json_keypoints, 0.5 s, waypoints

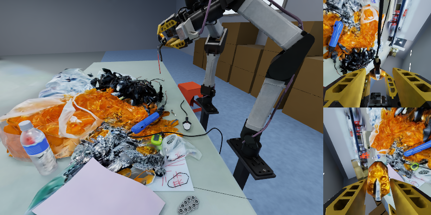R 327 -47 449, 85 13 -51, -51 -5 -86, 46. L 310 20 460, 83 -30 -47, 50 5 86, 56. Camera 421 641 503, -11 -87 -49, -99 13 -1
{"right": {"points": [225.1, -62.7, 510.0, 344.1, -45.6, 477.5, 310.4, -49.0, 420.3]}, "left": {"points": [210.5, 56.5, 516.4, 329.3, 22.0, 493.2, 291.1, 17.9, 427.7]}}

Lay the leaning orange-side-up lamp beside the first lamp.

{"right": {"points": [225.1, -62.7, 510.0, 341.3, -45.9, 472.8, 313.2, -48.7, 425.0]}, "left": {"points": [228.7, 49.0, 504.8, 346.2, 12.7, 478.8, 307.2, 8.9, 415.1]}}
